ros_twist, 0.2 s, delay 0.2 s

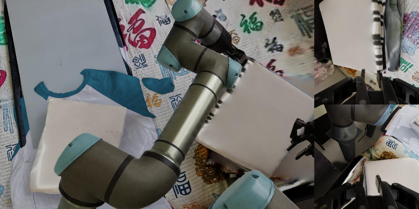R 261 -449 228, -15 47 -87, 85 52 13, 30. L 588 -394 254, -24 -58 -77, 82 31 -49, 29. Camera 91 35 1300, 37 -11 -92, -29 -96 0

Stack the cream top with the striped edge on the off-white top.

right_twist: {linear: {x: -0.004, y: 0.010, z: -0.024}, angular: {x: 0.00, y: 0.00, z: 0.00}}
right_gripper: {position: 0.030}
left_twist: {linear: {x: 0.000, y: -0.008, z: -0.016}, angular: {x: 0.07, y: -0.07, z: 0.04}}
left_gripper: {position: 0.030}
